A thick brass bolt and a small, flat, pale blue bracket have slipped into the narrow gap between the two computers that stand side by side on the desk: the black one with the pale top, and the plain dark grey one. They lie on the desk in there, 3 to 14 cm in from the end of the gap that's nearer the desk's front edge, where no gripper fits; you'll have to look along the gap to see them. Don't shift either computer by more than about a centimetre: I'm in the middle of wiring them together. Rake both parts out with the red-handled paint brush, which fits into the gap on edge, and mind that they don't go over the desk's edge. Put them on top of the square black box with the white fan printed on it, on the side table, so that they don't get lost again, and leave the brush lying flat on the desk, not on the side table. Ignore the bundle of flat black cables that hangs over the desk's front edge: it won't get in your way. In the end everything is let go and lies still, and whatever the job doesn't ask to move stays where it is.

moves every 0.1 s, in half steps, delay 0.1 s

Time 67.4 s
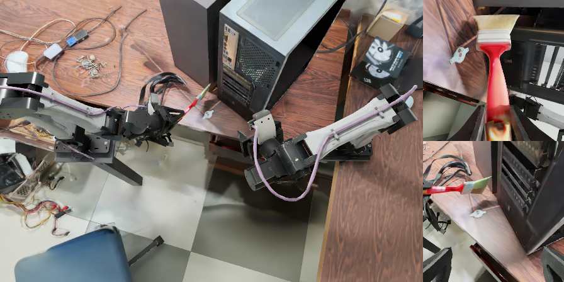C572 R532690324462551577589499545074 L475714344579540547533408522019

L488474504508500497490
L497488507510498496490
L499486508509496494490
L503480508509496490490
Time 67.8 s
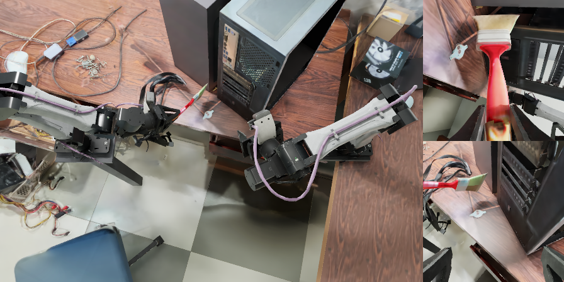C572 R532690324462551577589499545074 L473714343579542545535409522019

L506476509509496490490
L506476509509496490490
L506476509509496490490
L505478507507496491490
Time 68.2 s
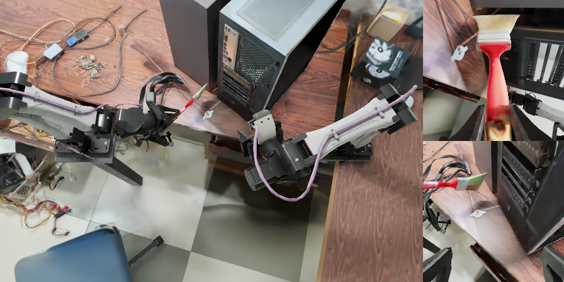C572 R532690324462551577589499545074 L473713344579540547535408520019

L505484505503498491490
L502492502
hold
hold
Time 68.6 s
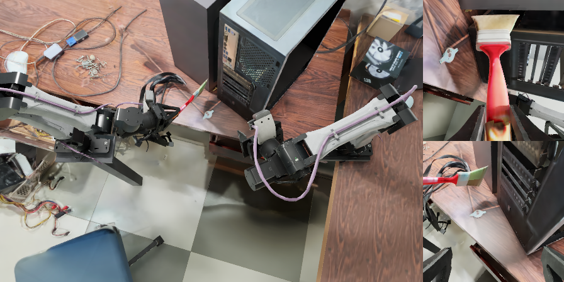C572 R532690324462551577589499545074 L474711344580536548531407518019

hold
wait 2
L519502503489500498490
L539502506481498495490
L557500515479500493490
